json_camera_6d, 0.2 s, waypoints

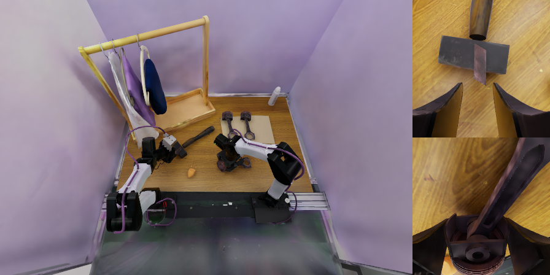R 110 157 994, 6 41 91, 58 73 -37, 71. L -193 86 986, 54 -24 81, 75 57 -33, 40. Camera 976, 0 -49 -87
{"right": {"position": [0.110, 0.157, 0.994], "rotation": [0.812, -0.551, 0.195, 0.581, 0.725, -0.369], "gripper": 0.071}, "left": {"position": [-0.193, 0.086, 0.986], "rotation": [0.385, -0.783, -0.488, 0.749, 0.574, -0.330], "gripper": 0.040}}

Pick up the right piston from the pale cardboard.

{"right": {"position": [0.118, 0.163, 0.994], "rotation": [0.801, -0.556, 0.223, 0.595, 0.696, -0.403], "gripper": 0.030}, "left": {"position": [-0.193, 0.086, 0.986], "rotation": [0.386, -0.782, -0.489, 0.749, 0.575, -0.329], "gripper": 0.040}}
